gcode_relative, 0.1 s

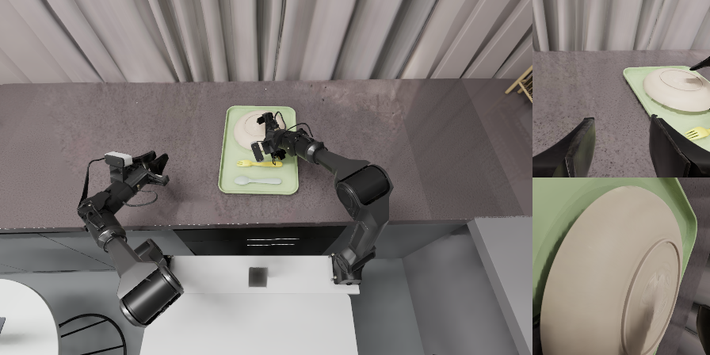R 414 -49 54, 64 37 -67, 57 35 74, 99. L 249 254 161, 88 -39 -28, -36 -92 15, 39. Camera -187 -39 829, 49 -1 -87, -1 -100 1

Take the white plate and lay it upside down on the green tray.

T1 G91 G1 X-5.2 Y-3.1 Z-3.3 A-0.2 B0.4 C0.0 S99.8
T2 G91 G1 X0.0 Y0.0 Z0.0 A0.0 B0.0 C0.0 S39.5
